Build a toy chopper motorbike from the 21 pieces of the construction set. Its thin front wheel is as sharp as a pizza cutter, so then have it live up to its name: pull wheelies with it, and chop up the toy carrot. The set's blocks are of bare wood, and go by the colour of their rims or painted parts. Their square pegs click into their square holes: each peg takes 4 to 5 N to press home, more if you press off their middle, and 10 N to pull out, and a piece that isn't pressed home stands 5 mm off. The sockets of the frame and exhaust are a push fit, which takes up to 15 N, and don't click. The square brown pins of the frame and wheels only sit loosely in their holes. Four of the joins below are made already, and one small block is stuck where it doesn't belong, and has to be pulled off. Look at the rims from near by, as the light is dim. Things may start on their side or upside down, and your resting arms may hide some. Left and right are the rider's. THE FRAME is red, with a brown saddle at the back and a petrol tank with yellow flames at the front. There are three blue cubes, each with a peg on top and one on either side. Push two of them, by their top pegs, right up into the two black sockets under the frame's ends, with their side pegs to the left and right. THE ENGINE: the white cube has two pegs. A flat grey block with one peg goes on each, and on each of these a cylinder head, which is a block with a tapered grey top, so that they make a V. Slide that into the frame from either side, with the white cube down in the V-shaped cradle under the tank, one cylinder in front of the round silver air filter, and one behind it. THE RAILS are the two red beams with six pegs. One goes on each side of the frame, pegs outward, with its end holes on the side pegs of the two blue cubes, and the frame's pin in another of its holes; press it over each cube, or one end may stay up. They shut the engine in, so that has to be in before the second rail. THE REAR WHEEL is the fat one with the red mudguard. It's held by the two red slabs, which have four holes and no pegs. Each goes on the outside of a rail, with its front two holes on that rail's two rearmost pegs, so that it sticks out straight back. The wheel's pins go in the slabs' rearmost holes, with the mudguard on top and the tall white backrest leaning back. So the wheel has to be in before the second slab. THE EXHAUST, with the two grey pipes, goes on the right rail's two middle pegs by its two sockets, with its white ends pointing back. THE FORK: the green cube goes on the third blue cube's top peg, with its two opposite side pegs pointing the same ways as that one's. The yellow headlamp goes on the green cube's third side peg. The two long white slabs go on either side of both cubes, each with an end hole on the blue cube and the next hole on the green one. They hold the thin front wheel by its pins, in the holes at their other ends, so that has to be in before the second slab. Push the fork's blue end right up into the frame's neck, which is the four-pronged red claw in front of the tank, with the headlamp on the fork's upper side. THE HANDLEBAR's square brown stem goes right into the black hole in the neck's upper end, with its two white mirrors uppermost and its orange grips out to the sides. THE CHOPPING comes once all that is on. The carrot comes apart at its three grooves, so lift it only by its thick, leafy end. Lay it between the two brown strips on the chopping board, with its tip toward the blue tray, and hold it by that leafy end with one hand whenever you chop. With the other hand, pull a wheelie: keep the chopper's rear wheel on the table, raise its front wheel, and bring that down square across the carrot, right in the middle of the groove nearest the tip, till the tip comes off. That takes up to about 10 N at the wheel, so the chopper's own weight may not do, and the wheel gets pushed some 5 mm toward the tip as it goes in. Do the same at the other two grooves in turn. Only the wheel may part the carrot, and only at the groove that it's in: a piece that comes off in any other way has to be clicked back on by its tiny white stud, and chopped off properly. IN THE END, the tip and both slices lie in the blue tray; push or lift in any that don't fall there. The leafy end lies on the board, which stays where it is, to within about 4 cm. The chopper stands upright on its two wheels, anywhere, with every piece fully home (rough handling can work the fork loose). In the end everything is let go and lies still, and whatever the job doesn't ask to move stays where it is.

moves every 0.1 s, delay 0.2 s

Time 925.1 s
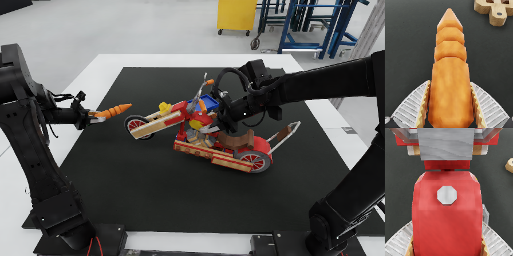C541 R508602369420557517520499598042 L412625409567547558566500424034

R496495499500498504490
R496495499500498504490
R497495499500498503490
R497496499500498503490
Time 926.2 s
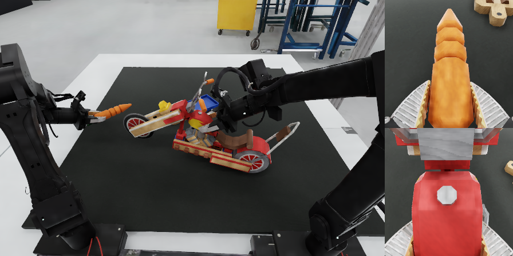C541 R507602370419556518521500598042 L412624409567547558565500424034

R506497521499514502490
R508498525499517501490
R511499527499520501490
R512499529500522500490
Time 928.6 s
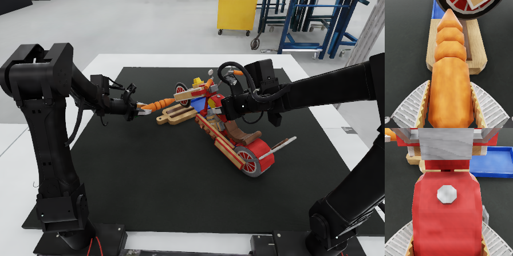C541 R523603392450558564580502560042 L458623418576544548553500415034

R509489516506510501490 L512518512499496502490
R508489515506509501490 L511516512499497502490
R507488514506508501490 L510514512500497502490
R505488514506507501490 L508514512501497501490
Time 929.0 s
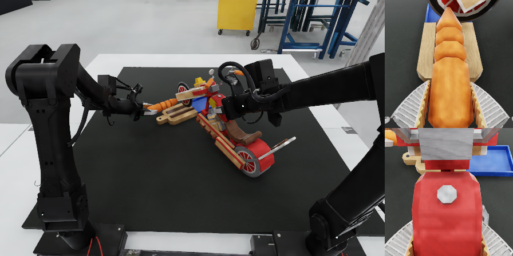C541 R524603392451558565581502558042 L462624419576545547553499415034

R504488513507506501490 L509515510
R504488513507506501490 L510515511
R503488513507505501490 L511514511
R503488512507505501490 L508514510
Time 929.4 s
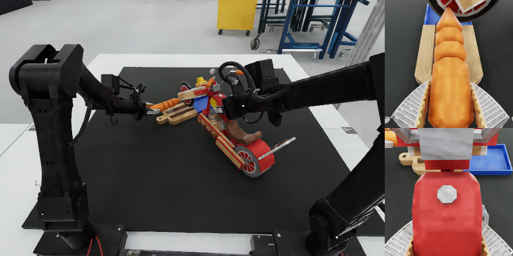C541 R524603393453558566582502557042 L464624420576545547554498416034

R503488512507505501490 L506513510
R502488512507504501490 L503512510
R502488512507504501490 L503512510
R502488512507504501490 L503512509
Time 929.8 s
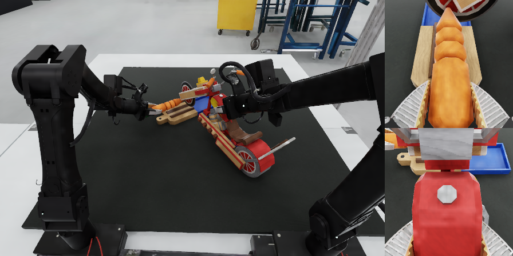C541 R525603393453558566583503556042 L466625420576545547554498416034

R501488512507504501490 L503512509
R501488512507504501490 L503512509
R501488511507504501490 L503512509
R502488512507504501490 L503512509
R502488512507504501490 L502510508
R501487511507503501490 L501505506
R499487510507503501490 L499500505
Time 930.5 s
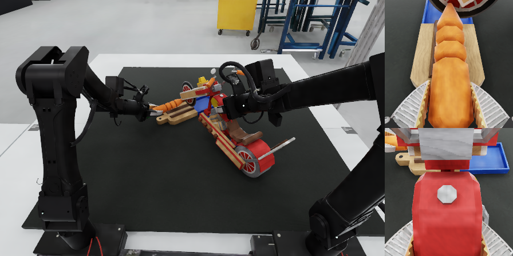C541 R525604393454558567584503555042 L467628421575546548554498416034

R499487510507502501490 L499497505
R500487510507502501490 L499498504
R501487511507503501490 L500498503
R500487510507502501490 L500498503
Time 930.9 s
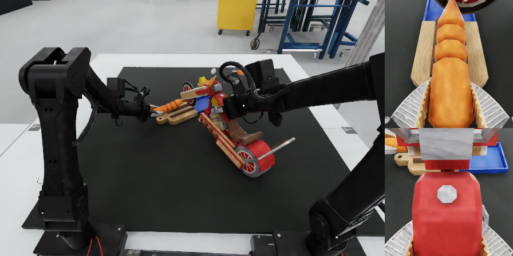C541 R526604393454558567584503555042 L467628422575546549555499417034

R499487510507502501490 L500498503
R499487510507502501490 L500498503
R499487510507502501490 L500498503
R500487510507502501490 L500499503
R500487511507502501490 L500499502
R500487510507502501490
R499487510507502501490
R499487510507502501490
R499487510507502501490 L501500500
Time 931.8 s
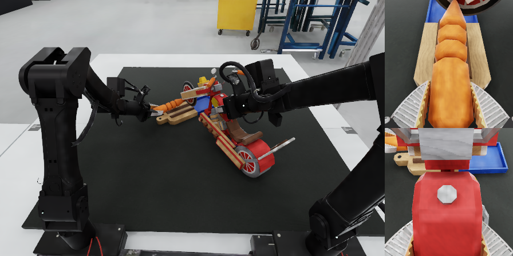C541 R526604393455558567584503554042 L466628422574545549555500417034

R500487510507502501490 L501499500
R500487510507502501490 L501499499
R500488510507502501490 L501498499
R500489509506502501490 L501496499
R500489509506502501490 L501496498
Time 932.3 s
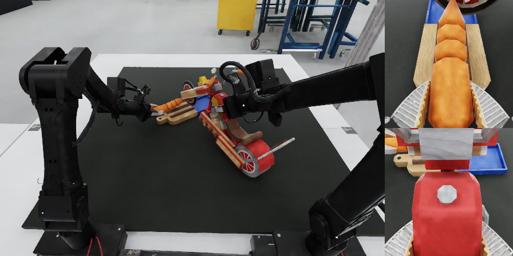C541 R526603394455558568584502554042 L467628422575545549555500417034

R500490509506502501490 L501495498
R500490509506502501490 L501493498
R500490508505502500490 L501492498
R501490508505502500490 L501491497
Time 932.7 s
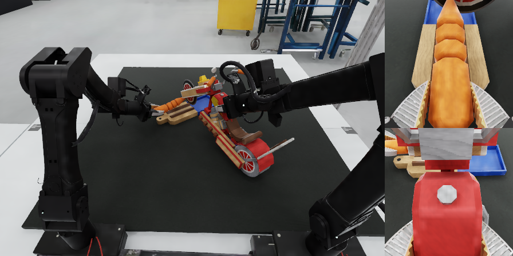C541 R526603394454557568584502554042 L467628422575545549555500417034

R501491508505502500490 L501491497
R501491508505502500490 L501490497
R501491508505501500490 L501490497
R500491508505501500490 L501490497
R500490508505501500490 L500490497
R499491507505501500490 L500490497
R500491507505501500490 L500490497
R500491507505501500490 L500490497
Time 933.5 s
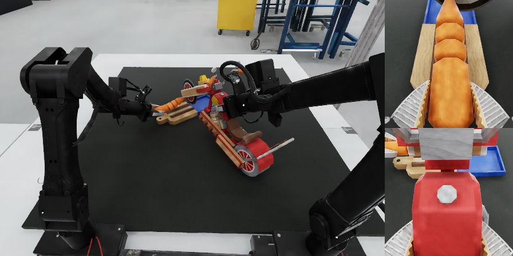C541 R526603394455557569584502554042 L468628422574545549555499417034

R500491508505501500490 L500490497
R500490508505501500490 L500492496
R499491507505501501490 L500497496
R499491507505501501490 L500503495
R499491507505501500490 L500507494497501500490
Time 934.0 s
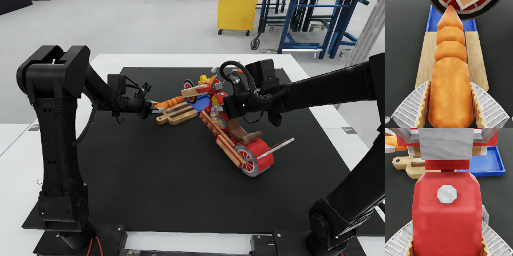C541 R526603394455557569584502553042 L468624423574544550555502417034

R499491507505501500490 L500507494497501500490
R500491507505501500490 L500507495497501500490
R500491507505501500490 L500507495497501500490
R500491507505501500490 L500506495497501500490
R500491507505501500490 L499506495
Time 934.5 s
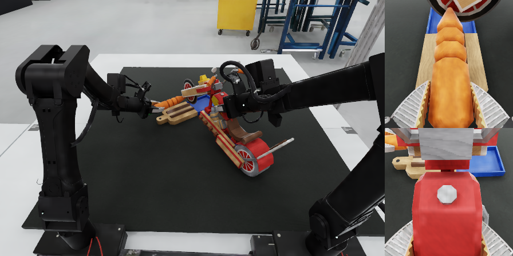C541 R526603394455557569584502553042 L468624423574544550555502417034

R500491507505501500490 L499506496
R500491507505501501490 L499506496
R500491507504501500490 L499505496
R500493506503501500490 L499505496
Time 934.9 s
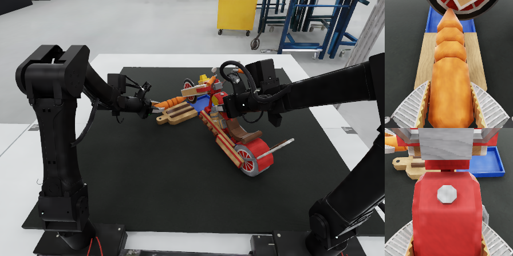C541 R526602394455556569584502553042 L468624423574544550555501417034

R501496504 L499505496
R501496504 L499505496
R501496504 L499505496
R500496504 L499505497
R501496504 L499504497
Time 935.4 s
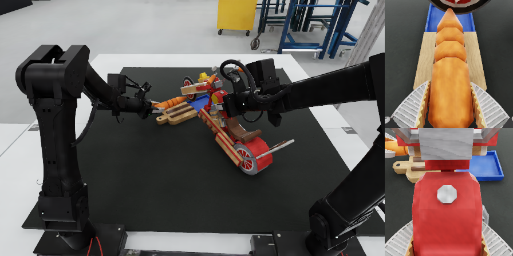C541 R525601395454555570584502554042 L468624422574545550555500417034

R501496504 L499503497
R501496504 L499503498
R501496504 L499503498
R501496504 L499503498
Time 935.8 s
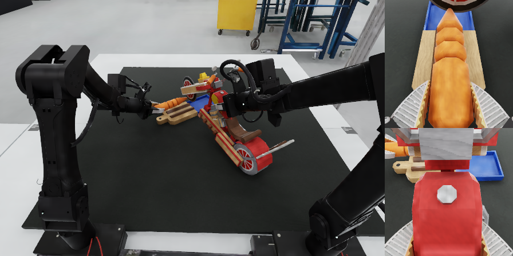C541 R525601395454555570584502554042 L468625422574545549555500417034

R501496504 L499502498
R500496504 L500502498
R500496504 L499504498
R500496504 L498504497
R501496504 L498505497
R501496504 L497506497
R501496504 L497509497
R500496504 L498512498
R500496504503501500490 L499515499
R499496504503501500490 L499517500
R499496504503501500490 L499517500
R499497503503502499490 L499520501
R499499502502502499490 L499523501
R499500501502502499490 L500524501498501500490
L500522502
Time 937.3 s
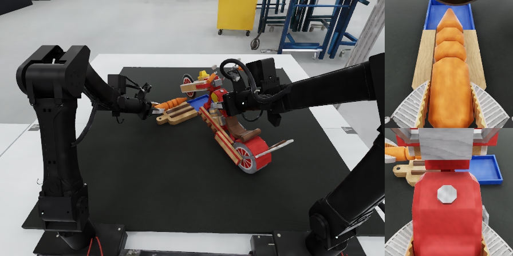C541 R525600396454553572585501553042 L468626422574545549555500417034

L500518502
R501501501 L500516503
R501502501 L500513504
R501502500 L500512504
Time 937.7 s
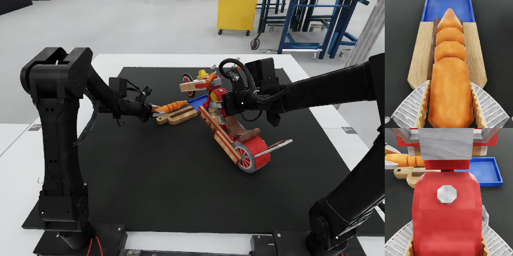C541 R525600396454552572584500554042 L468629422574546548555498417034

R501503500 L500511504
R501502500 L500511504
R501503500 L500511504
R501503500 L500511504
R501503500 L500511504
R501502500 L500511504
R501503500 L500508504
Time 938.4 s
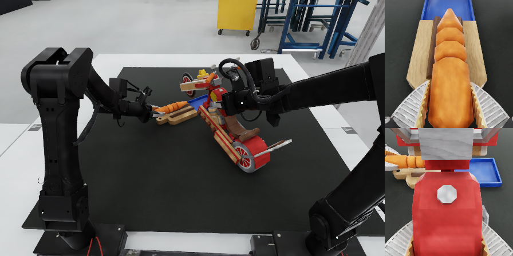C541 R524600396454552572585500553042 L468630422574546548555498417034

R501502500 L500502504
R501502500 L500496504
R500502500 L500496503
L500497502
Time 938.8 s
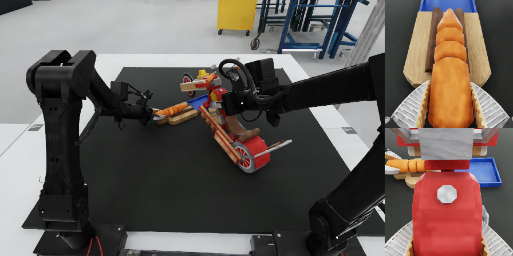C541 R525600396455552572585500553042 L468633422574547548555498416034

L500498502
L500498501
R501502500 L500498501
R501502500 L500498501
L500498501
L500498501
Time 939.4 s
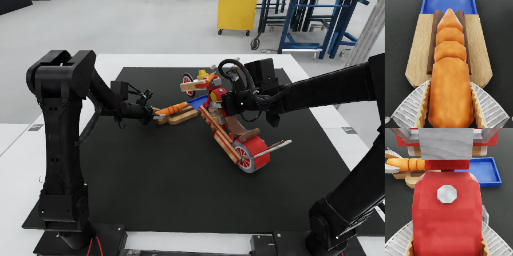C541 R525600396455552573585500553042 L468632422574547548555499416034

L500498501
L500498501
hold
hold
hold
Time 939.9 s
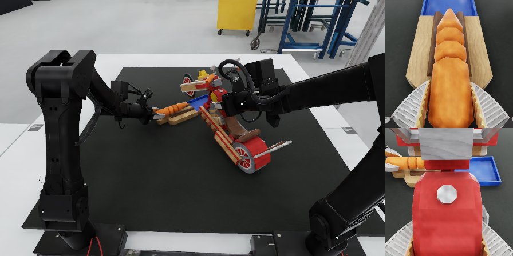C541 R525600396455552573585499553042 L468632423575546548554499416034

hold
L502501502
L504501503
L508501506
L513501507
L518501510
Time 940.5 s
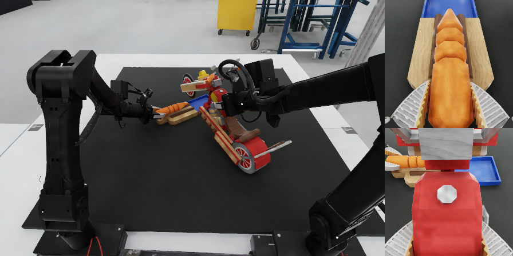C541 R525600396455552573585499553042 L468632423575545548554499416034

L519502511
L518503513
L516504514498496501490
L509505511498496502490
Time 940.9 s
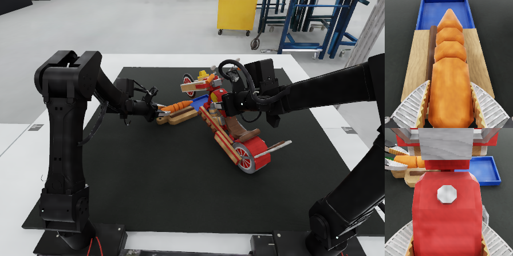C541 R525600396455552573585499553042 L475631426577544546551500414034

L507505510498495502490
L506505510497495502490
L505506509497495502490
L506506508497495502490
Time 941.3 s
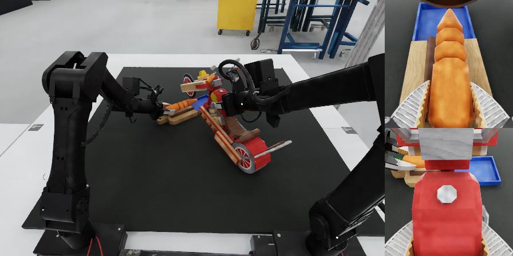C541 R525600396455552573585499553042 L479630429578543546551501414034

L505507506496495502490
L502509505496495502490
L500509504497495502490
R499500501 L498511502496495502490
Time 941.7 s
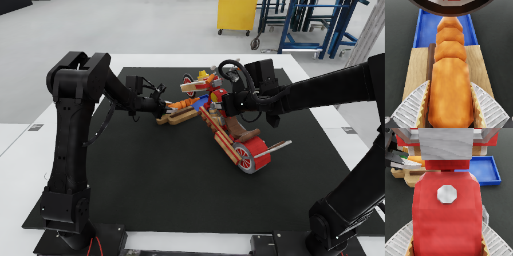C541 R525601396455552573585499553042 L481630431578543546551501414034

R499501501 L498511502497495502490
R499502502500500499490 L498510502497495502490
R499502502499500499490 L498510502497496502490
R499503502 L498509503498496502490
